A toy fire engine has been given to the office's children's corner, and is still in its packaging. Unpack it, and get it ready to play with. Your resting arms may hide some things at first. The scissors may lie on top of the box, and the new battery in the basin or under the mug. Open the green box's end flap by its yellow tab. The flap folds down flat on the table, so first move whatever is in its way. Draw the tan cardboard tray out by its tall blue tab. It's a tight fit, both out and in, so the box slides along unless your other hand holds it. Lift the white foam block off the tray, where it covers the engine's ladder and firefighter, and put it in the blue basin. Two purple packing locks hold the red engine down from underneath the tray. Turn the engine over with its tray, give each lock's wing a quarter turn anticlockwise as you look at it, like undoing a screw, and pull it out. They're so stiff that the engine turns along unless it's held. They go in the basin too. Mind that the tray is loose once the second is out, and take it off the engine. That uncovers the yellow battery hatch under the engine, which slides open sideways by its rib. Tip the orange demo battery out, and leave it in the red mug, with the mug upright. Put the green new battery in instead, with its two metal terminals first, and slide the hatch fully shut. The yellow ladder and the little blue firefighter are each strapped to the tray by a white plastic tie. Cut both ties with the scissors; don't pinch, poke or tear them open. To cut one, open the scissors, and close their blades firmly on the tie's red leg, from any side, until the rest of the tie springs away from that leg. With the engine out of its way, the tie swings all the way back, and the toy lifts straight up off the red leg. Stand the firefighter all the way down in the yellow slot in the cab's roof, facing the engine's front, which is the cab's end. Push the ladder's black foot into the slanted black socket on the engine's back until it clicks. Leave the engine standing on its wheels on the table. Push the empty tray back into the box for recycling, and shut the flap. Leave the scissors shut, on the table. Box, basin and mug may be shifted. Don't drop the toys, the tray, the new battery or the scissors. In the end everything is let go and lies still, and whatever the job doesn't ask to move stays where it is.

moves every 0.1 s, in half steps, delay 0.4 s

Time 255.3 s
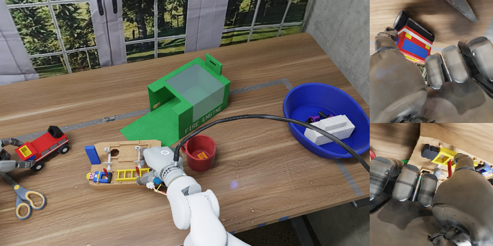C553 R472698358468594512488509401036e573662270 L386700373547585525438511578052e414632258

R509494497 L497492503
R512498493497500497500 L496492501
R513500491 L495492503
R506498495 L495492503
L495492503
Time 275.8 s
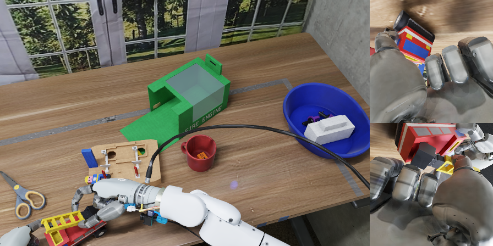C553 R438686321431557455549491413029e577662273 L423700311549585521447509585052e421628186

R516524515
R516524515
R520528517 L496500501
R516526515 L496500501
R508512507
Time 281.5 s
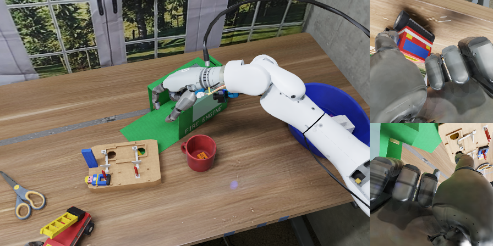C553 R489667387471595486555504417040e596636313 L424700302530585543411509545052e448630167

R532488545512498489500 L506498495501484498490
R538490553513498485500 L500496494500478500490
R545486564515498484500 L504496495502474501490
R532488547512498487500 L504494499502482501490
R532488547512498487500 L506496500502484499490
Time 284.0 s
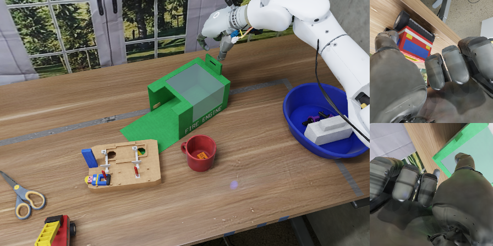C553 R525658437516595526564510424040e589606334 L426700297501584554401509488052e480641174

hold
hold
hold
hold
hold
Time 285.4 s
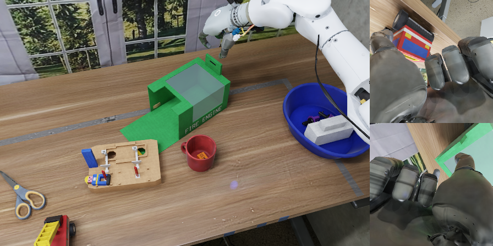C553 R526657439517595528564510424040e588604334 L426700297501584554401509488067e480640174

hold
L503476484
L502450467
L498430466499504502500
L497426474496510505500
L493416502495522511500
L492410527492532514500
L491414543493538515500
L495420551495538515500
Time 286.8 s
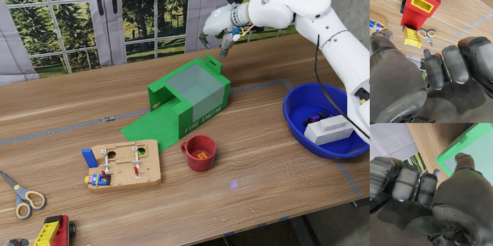C553 R526657439517595528564510424040e588604334 L426673300508589545402499519067e457631166

L498490560496538513500
L500498561495538515500
L504504562495538515500
L506512562496538513500
L505518560494538513500
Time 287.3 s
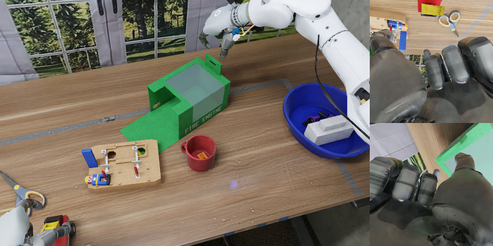C553 R526657439517595528564510424040e588604334 L430667314514592536415493553067e435630174

L505524558494538513500
L507524561496538513500
L510532557496538513500
L510534557494538513500
L504520535496522507500
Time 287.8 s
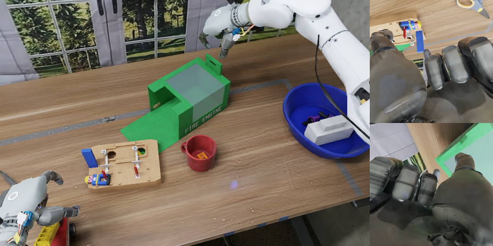C553 R526657439517595528564510424040e588604334 L434671330515596525442488581067e418627189

L501518532498520508500
L510524530498524508500
L505524533497524510500
L502512521498514506500
L501510517499510504500
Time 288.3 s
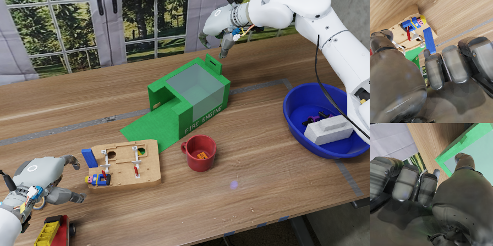C553 R526657439517595528564510424040e588604334 L436678340513597518465487593067e408624204

L504512516499512504500
L504514516496512505500
L502510513496510505500
L504508514499510504500
L502510513499510502500
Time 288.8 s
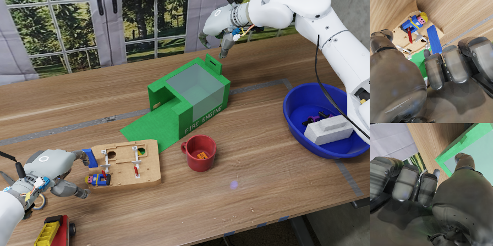C553 R526657439517595528564510424040e588604334 L437682345511598515480488597067e405624214

L502510513499508502500
L501508509499506504500
L501504504
hold
hold
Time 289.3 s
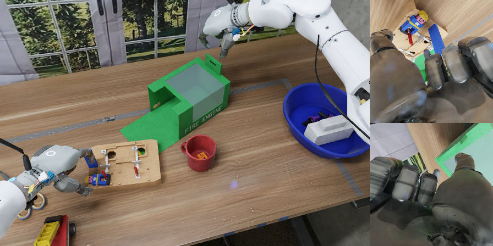C553 R526657439517595528564510424040e588604334 L438685348509599512489489599067e404625220

hold
hold
L503516505501488490463
L507530511499478481463
L508542507498476479485
L508542509498478480500
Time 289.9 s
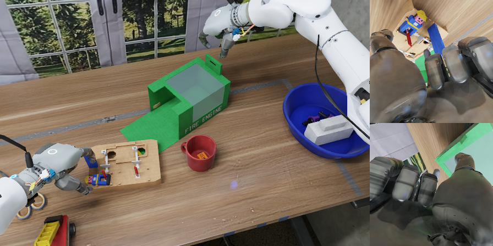C553 R526657439517595528564510424040e588604334 L438685349508599512491489599067e405627222

L506540506498486487500
L507536504500494494500
L501522502
L503516503
L500514506
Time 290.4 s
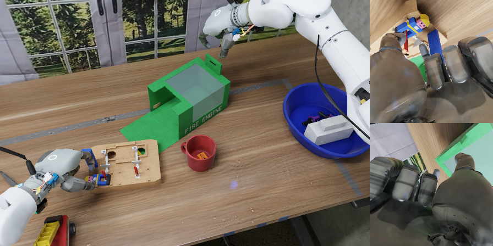C553 R526657439517595528564510424040e588604334 L440692352520597514474491596030e409633221

L503516505
L501510502
L503508503
L503510503
L504514501
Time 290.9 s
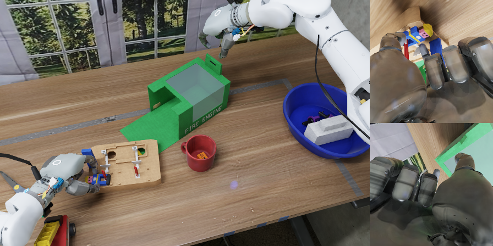C553 R526657439517595528564510424040e588604334 L440698353521597515473492596030e411636222

L504518499
L502512499
L501510496
L502510494
L502510494
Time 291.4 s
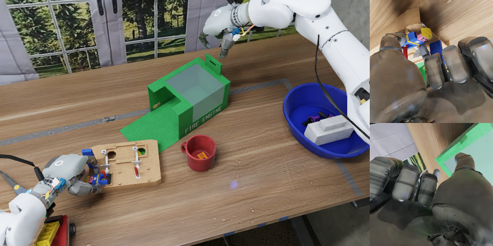C553 R526657439517595528564510424040e588604334 L441699354521597515473491596030e412637223

L501508496
L501508496
L502508494
L500508494
L500508494
L500508494
L500508494
L502508494
L501508496
L501506496498500499507
L501502498500500500507
hold
L501502498
L501504498
L501506496498500499500
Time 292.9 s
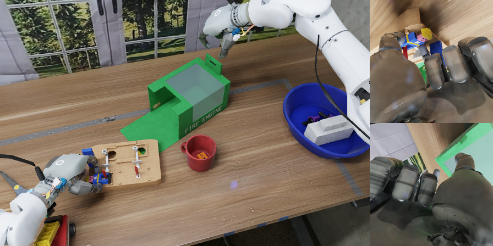C553 R526657439517595528564510424040e588604334 L441700354521596516473491596034e412637223

L501506498
L501506498
L499506498
L499506496
L501506496
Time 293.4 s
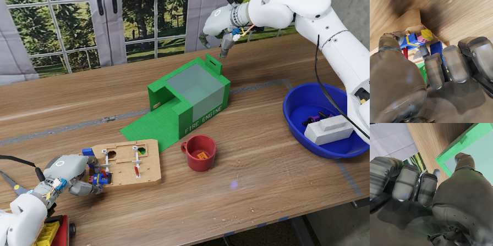C553 R526657439517595528564510424040e588604334 L441700354521596516473490596035e412637223

L501506498
L499506496
L499504496
L499504498
L499504498
L499504496
L499504496
L499504498
L501502498
L502498501502500501500
L501496504510500501500
L498496506516500501500
L499496504510500501500
L497496503
L500498500496500499500
L502500494488500498500
L502502492482500499500
L502502494482500499500
L501502496490500499500
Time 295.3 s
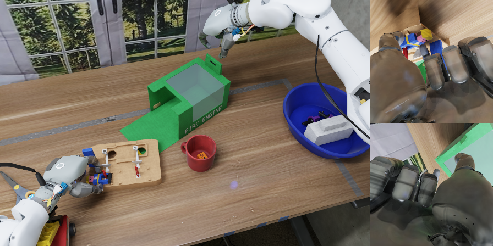C553 R526657439517595528564510424040e588604334 L441700355521595521473485595035e413638222

L501504496
L503506497
L503506497
L503506497
L504506495
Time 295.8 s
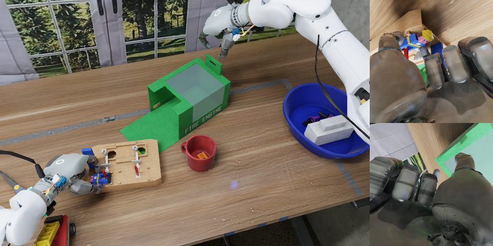C553 R526657439517595528564510424040e588604334 L441700354522597512472495596036e412637224

L504506495
L503506497
L503506497
L504506495
L504506495
L503506497
L503506497
L501502496499500498500
L501498498499498496500
L499500498499496491500
L497502497500494487500
L497506497500496492500
L497508497
L499506498
L497506497
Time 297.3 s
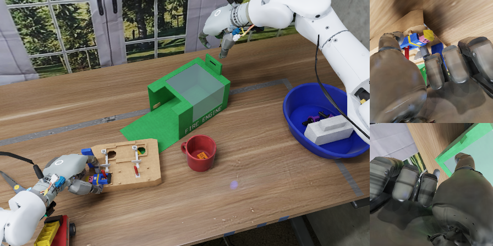C553 R526657439517595528564510424040e588604334 L442700354527595512470497595036e412638224

L497506497
L497506497
L497504497
L497504497
L499504498
L499504498
L497504497
L497504497
L499504498
L499504498
L497504497
L499496496
L502488494
L495486494501506498500
L489486497502512494500
L474488503502516492500
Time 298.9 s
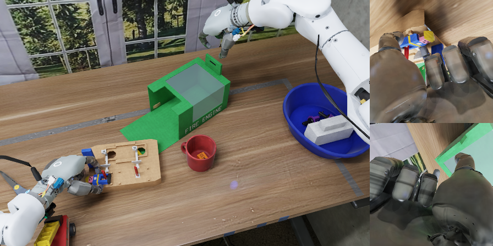C553 R526657439517595528564510424040e588604334 L442700354529595512469497595036e412638224

L469490505504516495500
L475490507503510497500
L479492508503508497500
L483492507503510497500
L484492510503506497500
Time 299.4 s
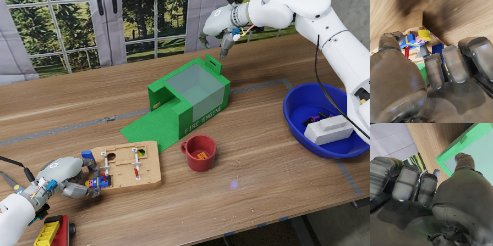C553 R526657439517595528564510424040e588604334 L440699351534594509478499598036e411636226

L492494514
L500498513
L503496511
L501498509
L500502508
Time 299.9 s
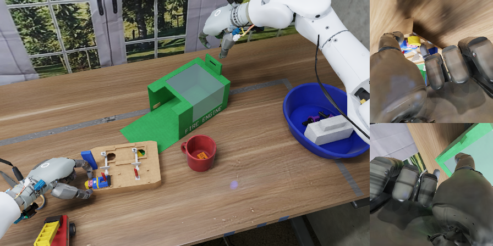C553 R526657439517595528564510424040e588604334 L436701351537593506485499599036e410635232

L500500506
hold
hold
hold
L501500502496498501493
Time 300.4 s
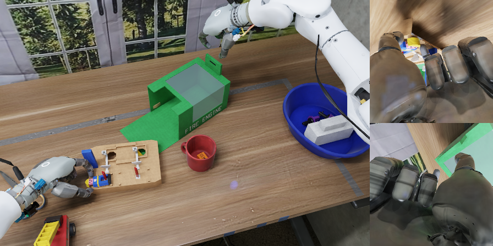C553 R526657439517595528564510424040e588604334 L436701352537592507485498599036e410636233

L502498501492498500493
L503498497490498499500
L504498495489498501500
L503498497494498500500
hold
hold
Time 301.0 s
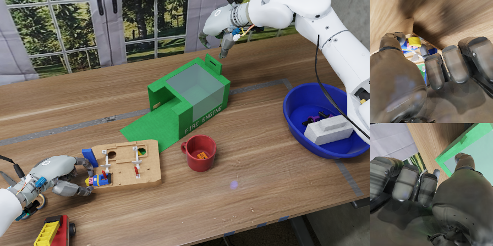C553 R526657439517595528564510424040e588604334 L436701352538592505484501599031e410636233

hold
L501498498500502500470
L501498498500502500470
L498498501500500500486
L498498501500500500486
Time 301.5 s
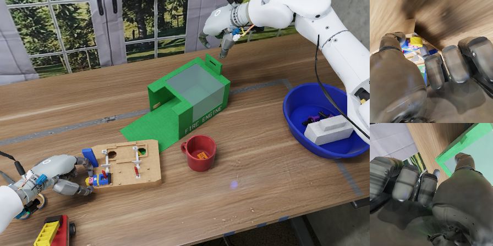C553 R526657439517595528564510424040e588604334 L436701352538593502482505598031e410635233

L499496502502500501486
hold
hold
hold
hold
hold
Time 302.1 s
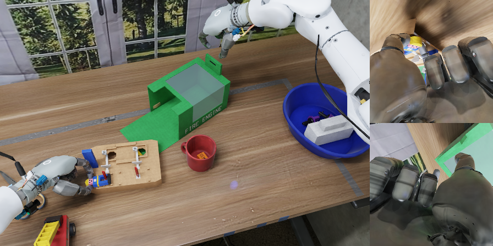C553 R526657439517595528564510424040e588604334 L436701352538593502483505598018e410635233

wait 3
L501492502504500501490
L503486503506500500490
L505478504508500500490
L505474504510500501490
L505468506510500501490
L503466503510500501490
L501458502508500500490
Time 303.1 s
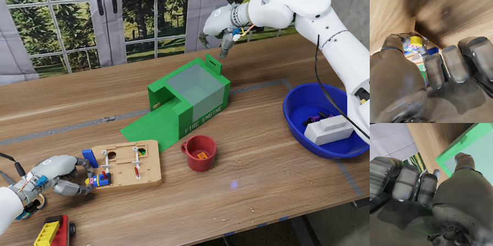C553 R526657439517595528564510424040e588604334 L437699352537593505483502599018e410635231

L502454501506500500490
L501450502506500500490
L501450502508500500490
L500468500
L500486500
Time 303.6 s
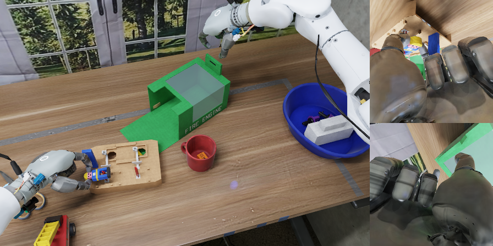C553 R526657439517595528564510424040e588604334 L437690352536593511483495598018e409633228

hold
L501498502
L501498502
L501496502
L501496502
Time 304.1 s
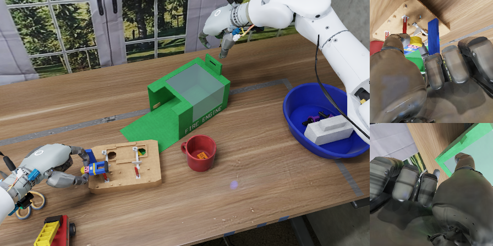C553 R526657439517595528564510424040e588604334 L438685352536592514483491598017e407631225

L501498502
hold
L501496502
L501496502
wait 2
L502474501
L502450499503500503490
L502448486514506515490
L505460470520512525490
L508472459520514529490
L510472459522514530490
L511476457523514528490
L510480455523514528490
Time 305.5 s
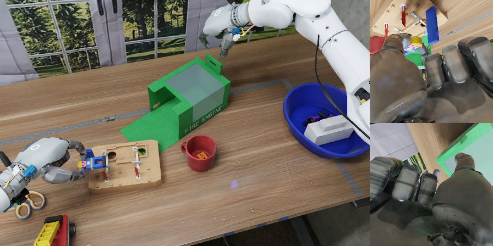C553 R526657439517595528564510424040e588604334 L438677351530593519486484598017e405627221

L508482452521514527490
L510482453521514527490
L508486452521516527490e519500445
L509488450521516527490e523506444
L506490452521514527490
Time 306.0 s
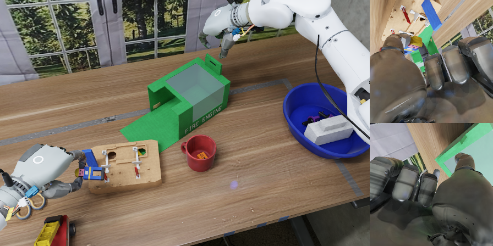C553 R526657439517595528564510424040e588604334 L439670340507592538507461592017e404619208

L509490450521516527490
L509494449522518525490
L507496450522516525490
L503500449520516525490
L506502447520518525490
